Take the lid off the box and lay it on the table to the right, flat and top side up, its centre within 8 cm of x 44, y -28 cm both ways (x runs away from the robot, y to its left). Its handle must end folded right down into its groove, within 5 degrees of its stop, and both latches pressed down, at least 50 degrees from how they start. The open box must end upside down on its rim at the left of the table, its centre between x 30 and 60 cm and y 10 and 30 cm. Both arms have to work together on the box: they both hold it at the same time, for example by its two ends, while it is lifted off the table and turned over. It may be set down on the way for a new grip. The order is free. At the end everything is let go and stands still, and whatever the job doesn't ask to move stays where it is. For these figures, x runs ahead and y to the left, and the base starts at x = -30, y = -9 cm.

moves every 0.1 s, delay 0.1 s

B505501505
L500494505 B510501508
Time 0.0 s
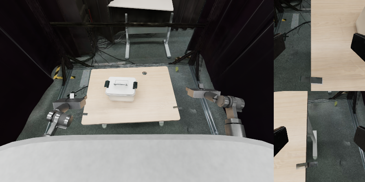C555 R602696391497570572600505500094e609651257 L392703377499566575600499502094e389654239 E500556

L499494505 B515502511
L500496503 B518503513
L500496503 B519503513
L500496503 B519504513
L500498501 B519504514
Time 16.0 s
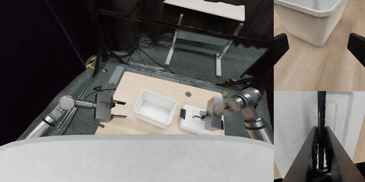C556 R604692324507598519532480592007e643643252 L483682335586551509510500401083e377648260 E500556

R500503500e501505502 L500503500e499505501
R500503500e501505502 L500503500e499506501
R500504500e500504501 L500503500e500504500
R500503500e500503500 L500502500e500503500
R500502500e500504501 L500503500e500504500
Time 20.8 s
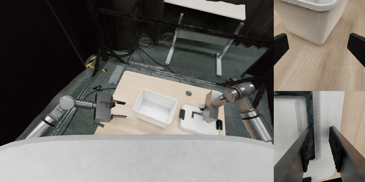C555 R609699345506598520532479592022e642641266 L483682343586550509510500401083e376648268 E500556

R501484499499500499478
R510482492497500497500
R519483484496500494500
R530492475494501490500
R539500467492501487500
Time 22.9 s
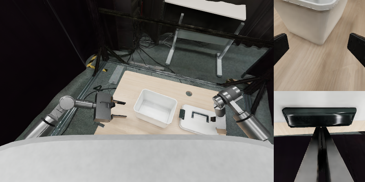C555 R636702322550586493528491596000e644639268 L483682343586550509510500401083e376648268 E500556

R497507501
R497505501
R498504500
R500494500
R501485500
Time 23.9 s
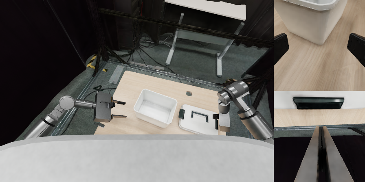C555 R631690324543590496528491595000e645638270 L483682343586550509510500401083e376648268 E500556

R455498515506500519500
R446500517507500523500
R441500518508500526500
R441500518509500526500
R441500518509500526500
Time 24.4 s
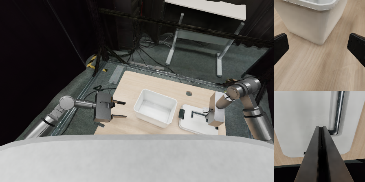C555 R603689334501599510533490594000e639642266 L483682343586550509510500401083e376648268 E500556

R440499518508500526500
R441499518508500525500
R452500514506500521500
R461501510505500517500
R475510508504500510500
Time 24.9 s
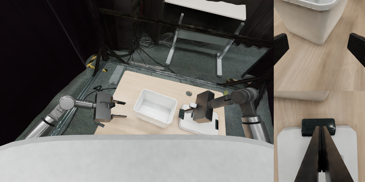C555 R575688343461589524537491592000e632647257 L483682343586550509510500401083e376648268 E500556

R485519504501500506500
R492518501
R498516500
R500516500
R500516499
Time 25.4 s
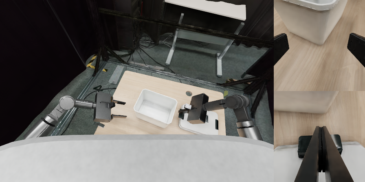C555 R571697345456586526538492592000e629649253 L483682343586550509510500401083e376648268 E500556

R501515499
R501513499
R502509499
R503507499
R502505499
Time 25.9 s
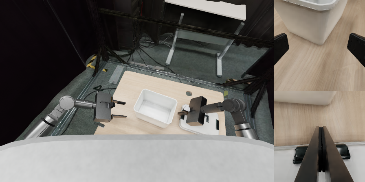C555 R572703344456586526538492592000e629649251 L483682343586550509510500401083e376648268 E500556

R502503499
R500494500
R498486501
R497472501
R496461502
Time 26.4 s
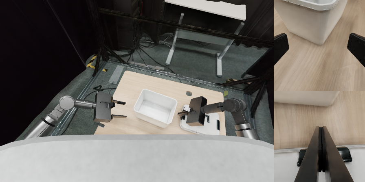C555 R571698343456586525537493592000e630648252 L483682343586550509510500401083e376648268 E500556

R498465504501496503540
R500472506501493507540
R504483509499489512540
R506491511499486515540
R508492513499484518529
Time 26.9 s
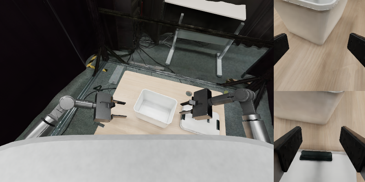C555 R572685347439577516522497597073e633645263 L483682343586550509510500401083e376648268 E500556

R509491514499481521508
R510491514499483520500
R508490513499485518500
R505493509499489513500
R503494506500494508500
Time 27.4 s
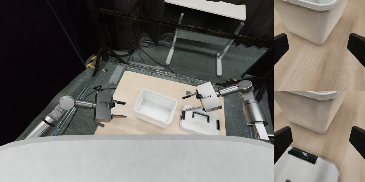C555 R576681353415552493492501600081e635638280 L483682343586550509510500401083e376648268 E500556

R501497504500497503500
R500499502
hold
hold
hold
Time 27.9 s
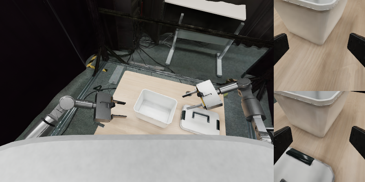C555 R577680354414550491490500599081e634636285 L483682343586550509510500401083e378648268 E500556

R494503499 L506503501
R488506498 L512505501
R477513495 L523510502
R469518494 L532514504
R469518495 L532514504
R472516496500501501500 L528514503
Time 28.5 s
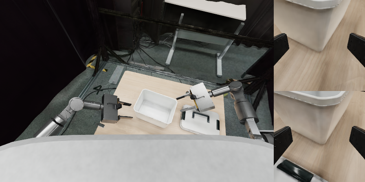C555 R565687352414550491490500599081e629639283 L495688343586551508510499401083e385650269 E500556

R480511497500501501495 L519510502500500499495
R487508497499500500495 L513506502500500499495
R493504499500499500494 L507504501500500500494
R497502500500500500494 L503502500500500500494
R499501500500500500494 L501501500500500500494
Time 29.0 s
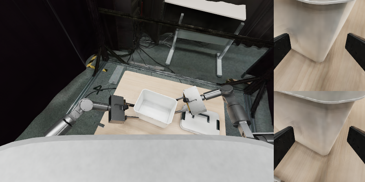C555 R558691351413549491490501600072e624641281 L501691344586550508510499401076e391650270 E500556

R500501499500500500494 L501500500500500500494
R500500500500500500494 L501500500500500500494
R500500500500500500494 L500500500500500500494
R500500500500500500494 L500500500500500500494
R500501500500500500494 L500501500500500500494
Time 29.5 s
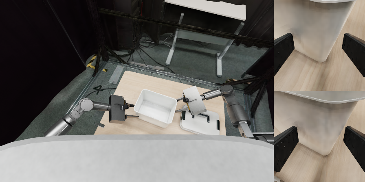C555 R558691351414549491490500599062e624641282 L501692344586550509511499401066e392650271 E500556

R499501500500500500494 L500501500500500500494
R499500501500500500494 L500500500500501500494
R500500500500500500494 L500500500500501500494
R500499500500500500495 L501500500500500500495
R500500500499500500507 L501500499500500500495
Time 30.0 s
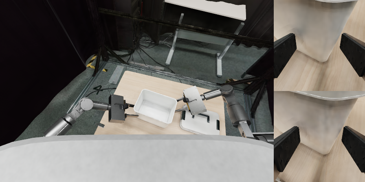C555 R559691351414550491490500599058e624641282 L501692345586551509510499401061e391650271 E500556

R499496500 L500496499500500499507
R499492500500500501500 L500492500
R499484500498501504500 L500485500499500496500
R498478500497501506500 L501478500498500494500
R496473499492501507500 L499473501494501491500
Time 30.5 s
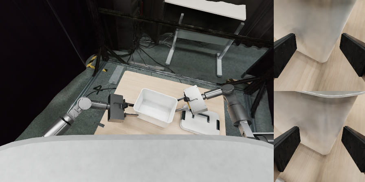C555 R558686350412546490490503600058e624641282 L501686345588547508510497401061e390649272 E500556

R495470499488502509500 L497470502490501489500
R493468499484504510500 L496469503486501488500
R491469498480505510500 L494469504482500486500
R488472498477506511500 L492472505478500486500
R487475497474508511500 L491475505475500486500
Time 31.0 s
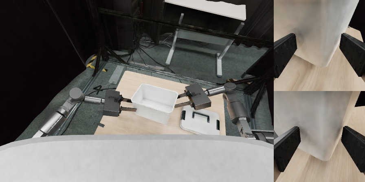C555 R554669350404524487496535594057e621641283 L498671346597525497506465406060e388647278 E500556

R486483497471510510500 L490481506471499487500
R485490496468511509500 L489487506468498489500
R484495495466512508507 L488493506467498492500
R483499494465512507500 L488497507465499494500
R483501494463511506500 L486498507463500497500
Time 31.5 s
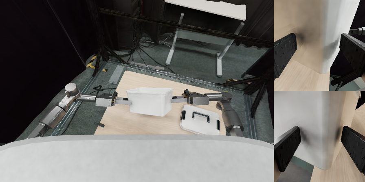C555 R547663349400502502503584555056e613646274 L491665349600503492498416445060e388643285 E500556

R482500494463510505500 L485498508462501500500e498493513
R482500493462508504500 L485498508462503502500e497489519
R482500493461506504500 L486498508461505504500
R482500494462506505500 L485498508462506505500
R482499494462507506500 L485498508462505506500
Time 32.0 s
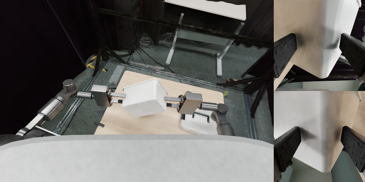C555 R538663347401500517497598482056e602652257 L483664353599501485503402518060e385637294 E500556

R482499494462509506500 L486498508463502508500
R482500494463510505500 L487498507464501510500
R482501495464511503500 L487500506466499512500e488495504
R482502495465512501500 L488501506469498514500e485496501
R484507494467511500500 L489507506472498516500
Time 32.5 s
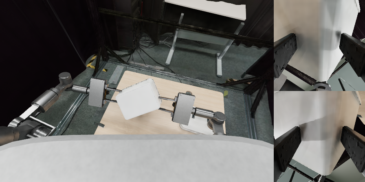C555 R529663345407510535478561424055e591653242 L476664356598510481521439576060e379630302 E500556

R487512495469510499507 L488512506474498518500
R489519495471508497500 L489517505478499519500
R490523495473507495500 L490522505480500519500
R492525497477505494500 L493524505484500518500
R493527498481503495500 L495525505487500517507
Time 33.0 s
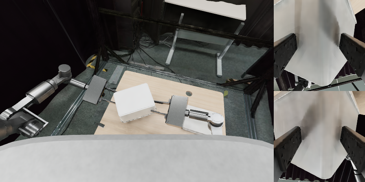C555 R524674343414536537466514407054e584653237 L470675358590535473533485593059e375623310 E500556

R496526498485502495500 L496526503491500514500
R497526498488500494507 L498525502494500511500
R499523499493500495500 L500523502497500508500
R500520500498500496500 L501520501500500505500
R500514500 L501514500e509504499
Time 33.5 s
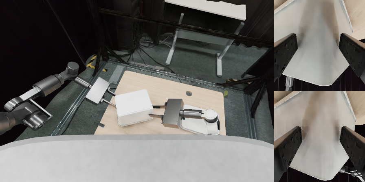C555 R523687342419550530464499407053e583653240 L469688359581550469535501594058e381618316 E500556

R499509500 L500509500
R499504499500500500532 L501504500500500500527
R499500499500500500532 L501501501500500500527
R500500500500500500514 L500500500500500500509
hold
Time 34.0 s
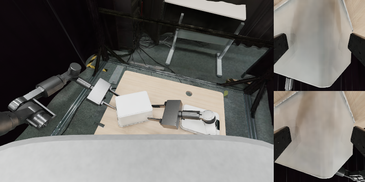C555 R522689342419550530465499406085e583653240 L469689360581550470535500594085e384618317 E500556

hold
hold
hold
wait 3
R503497499500500500509 L496498502500500500509
R507494498500500500509 L493495503500500500510
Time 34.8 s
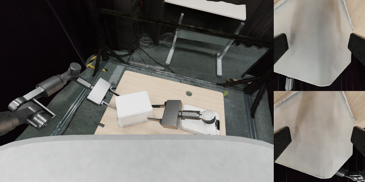C555 R522688342419550530465500406091e584653240 L469689360581550470535500594092e382617317 E500556

R516488494 L485487506
R523481492 L477480508
R525480492 L475479509
R525480491 L474479509
R518486493 L482485507
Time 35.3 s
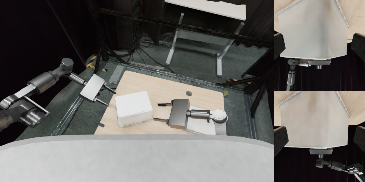C555 R533679338418550530465500406093e588653238 L458680363581550469535501594094e377614317 E500556

R510492496 L490491504
R505497499 L496496502
hold
hold
hold
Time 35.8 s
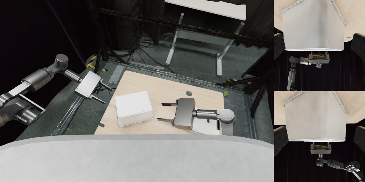C555 R535676337419550530465500406093e590653238 L455677365581550470535501594094e374612318 E500556

hold
hold
hold
hold
hold
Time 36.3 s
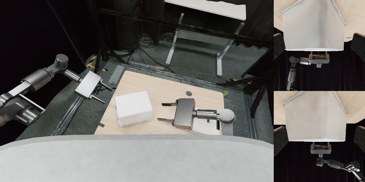C555 R536676337419550530465500406093e590653238 L455677365581550470535501594094e374612318 E500556

hold
hold
hold
hold
hold
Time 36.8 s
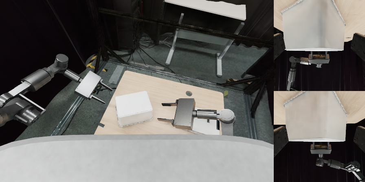C555 R536676337419550530465500406093e590653238 L455677365581550470535501594094e374612318 E500556

done
